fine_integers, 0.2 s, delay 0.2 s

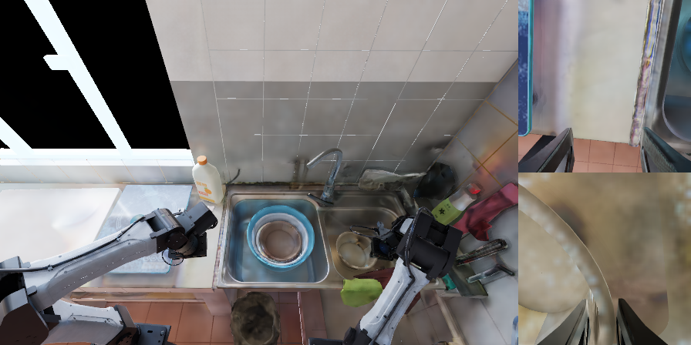R 351 -524 53, 6 12 -99, -16 -98 -13, 23. L 226 157 292, 27 6 -96, 18 -98 -1, 50. Camera -54 -65 964, 68 5 -73, 7 -100 0
35130,-52351,5290,-30024,2470,-722,2265,22649,15697,29240,-30629,-2710,-4299,4974

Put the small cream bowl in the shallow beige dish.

35904,-52469,5081,-30088,2671,-1172,0,22648,15698,29248,-30631,-2710,-4301,5026
